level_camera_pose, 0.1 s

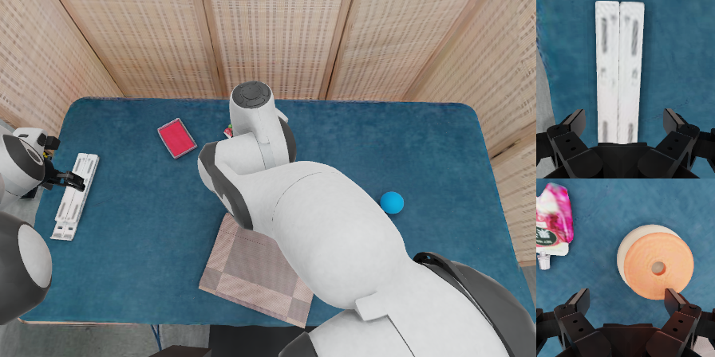R -37 772 347, -2 100 3, 74 4 -67, 82. L -566 803 292, 0 100 0, 100 0 -6, 85. Camera 873, 0 93 37, 100 0 0
R491693337498600503574504433082 L358701323500600500600500494085

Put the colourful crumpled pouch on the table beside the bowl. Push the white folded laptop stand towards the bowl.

R481697349493600507572510431041
